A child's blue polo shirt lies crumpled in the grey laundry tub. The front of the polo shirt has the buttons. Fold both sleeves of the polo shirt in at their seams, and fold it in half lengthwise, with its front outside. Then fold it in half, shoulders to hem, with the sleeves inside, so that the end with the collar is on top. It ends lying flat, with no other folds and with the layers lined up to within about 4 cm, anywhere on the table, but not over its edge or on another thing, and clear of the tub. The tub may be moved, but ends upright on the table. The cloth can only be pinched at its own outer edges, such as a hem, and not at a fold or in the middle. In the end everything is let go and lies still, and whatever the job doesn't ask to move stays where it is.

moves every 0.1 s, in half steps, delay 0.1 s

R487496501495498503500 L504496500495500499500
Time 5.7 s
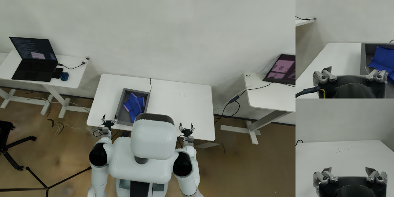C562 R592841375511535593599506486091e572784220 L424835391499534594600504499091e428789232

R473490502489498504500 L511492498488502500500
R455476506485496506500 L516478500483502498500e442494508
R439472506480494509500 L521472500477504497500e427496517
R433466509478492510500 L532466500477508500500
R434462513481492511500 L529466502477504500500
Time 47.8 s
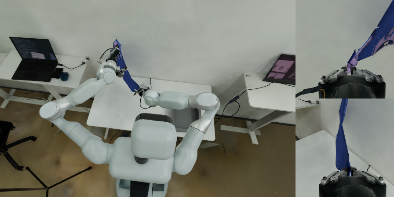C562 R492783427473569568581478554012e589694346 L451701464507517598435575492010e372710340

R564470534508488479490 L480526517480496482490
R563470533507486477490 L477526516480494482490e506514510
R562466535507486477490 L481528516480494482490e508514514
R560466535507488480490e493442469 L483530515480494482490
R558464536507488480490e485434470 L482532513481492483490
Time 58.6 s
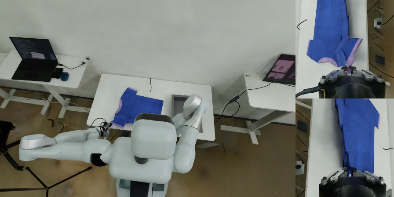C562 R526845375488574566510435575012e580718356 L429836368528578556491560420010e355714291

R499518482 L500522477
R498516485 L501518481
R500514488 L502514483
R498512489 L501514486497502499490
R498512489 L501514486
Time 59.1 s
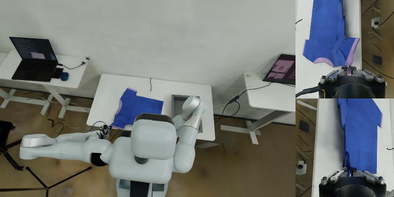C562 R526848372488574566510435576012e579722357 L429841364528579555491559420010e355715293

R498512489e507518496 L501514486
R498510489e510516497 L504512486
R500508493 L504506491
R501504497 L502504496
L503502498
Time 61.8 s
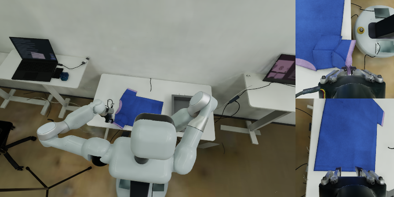C562 R528838378486584553510448585039e584698350 L430842373520598490487493401010e360738315

R506484578492500502500 L499504538479498503491
R509486578489500502500 L499508533474498504491
R508484577491500501500 L500508535479498503491
R508488577491500501500 L497514534480498505491
R506496578489500502500e504506500 L499520533475498505491
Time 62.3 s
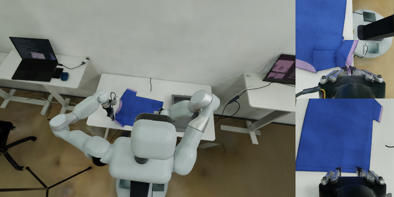C562 R530836395485589542511459591039e583690348 L431844380517594470487471405010e369746332

R506496573492500502500e508514502 L498518529479498503491
R508506569492502502500 L497528530483498503491e547488565
R508516569491502501500 L496536528483498503491e556482572
R505516564493500500500e496536516 L494536529487498505491
R506520561491500501500e498544517 L489530525491498505491
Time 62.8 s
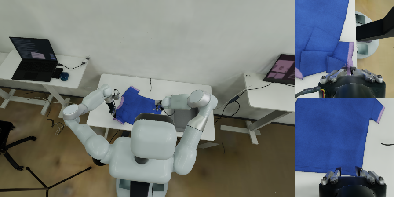C562 R532838412484593534511468594039e581693350 L433851386515587453488454412010e382747348

R508526565490502503500 L496526516494498501491e535496533
R508522565494500501500 L496522514e528490528
R506522561491500501500 L493512511499500503514
R504524567489500502500e484562521 L497502506500500500506
R505522564494500501500e490566518 L502498503
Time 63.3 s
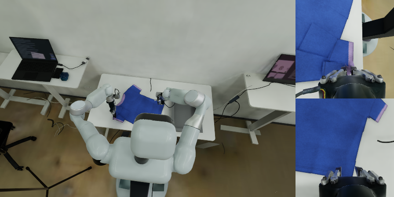C562 R535844429483596523511478597039e577705355 L432856389514585449489450414017e389746355

R503522552494502501496 L501498502500498500513e504476511
R501520546494502501500 L499498503500498500514e506472515
R497512530 L492478514501502502510
R497506511e507522500 L496460521
R495502499e514516496 L499448538506500499500
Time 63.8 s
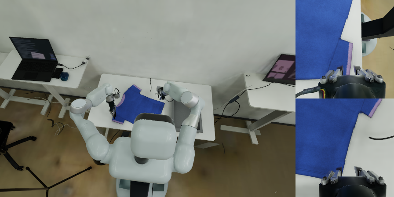C562 R537847438483596520512482598036e574715358 L432854390514585449489450414030e390743357

L499446549508500498500e507448517
L503456540506500499500e511448519
L505474553513500499500
L513484562519502496500
Re512514497 L515486554517502497500
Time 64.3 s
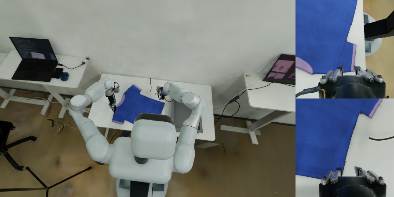C562 R536847438482596520512482598036e576717358 L432844401514589456487458410030e391735359

Re514516496 L522490557519502496500e515470514
L524494565523504496500e516470516
L518494562520504498500
L518494559520504498500
L523496567524504498500
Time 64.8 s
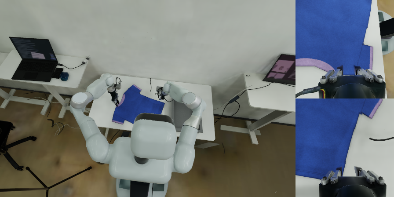C562 R536847438482596520512482598036e577718357 L437843417515595472482475405030e394732362

L524494560521502497500
Re511514496 L524494558519504496500
Re511514496 L522494566521504497500
L521494564521502497500
L520496562522504499500
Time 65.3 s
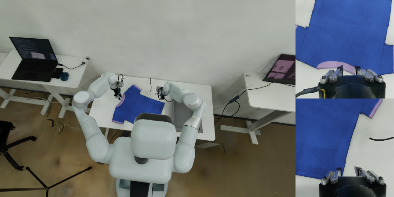C562 R536848438482596520512482598036e579719357 L443842433517598491478494403030e397731364

L522496566522504499500
L524494558520504498500
L519496561521504500500
Re510512497 L521496564522504499500
Re510514497 L523496559520504498500
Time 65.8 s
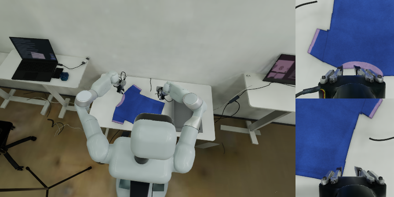C562 R536847438483596520512482598036e579719357 L449841450517598510473514405030e401732365

L509498532511500498500
L505508525509500499500
L506514529509502499500
L509516527509502499500
L505510525509500499500
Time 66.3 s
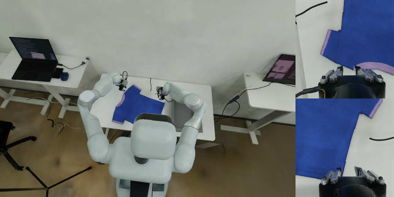C562 R536848438482596520512482598036e580721356 L453843459518596520470525408030e404735367

L503508517
L503508512504500500505
Re508512498 L502510511504500500505e504508500
Re508512498 L500512504
L502512503
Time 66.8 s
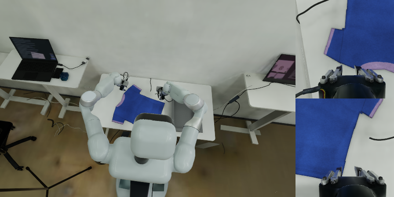C562 R536848438483596520512482598036e581721356 L453846462518595524470528409034e406737367

L502510508
L502506508
L499500505
L500496504
L500496504
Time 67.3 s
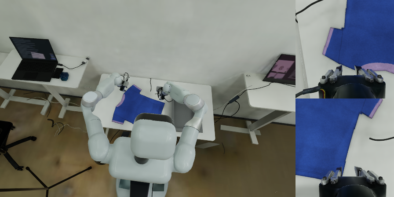C562 R536847438482596520512482598036e581722356 L454848462518596523470528409034e407739368

L500496504
L500496504
L500496504
L501496502
hold
